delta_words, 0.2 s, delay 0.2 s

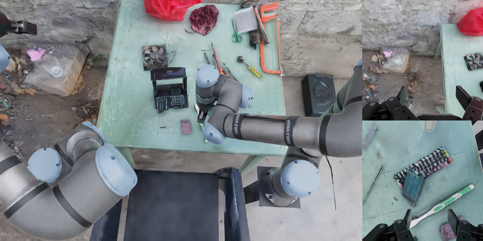R 115 1043 446, 7 100 -1, -32 1 -95, 66. L -490 664 560, 1 86 51, 100 1 -3, 87. Camera 1108, 1 93 37, 100 -1 0

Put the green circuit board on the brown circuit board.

R right 54 up 9 away 19 tipaway 1 cw 20 tipleft 4 open 1 L open 1
